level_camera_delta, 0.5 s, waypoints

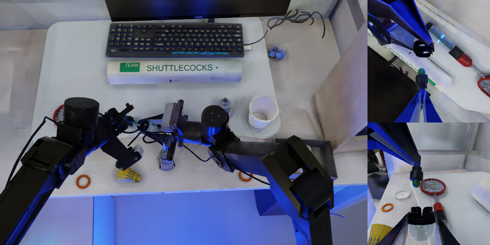R -98 772 359, -98 6 17, 17 -2 99, 32. L -152 706 353, 32 67 66, -74 61 -26, 7. Camera 909, 0 90 43, 100 1 0

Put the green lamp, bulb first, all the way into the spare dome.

R497494500498501504468 L503505504506501505493
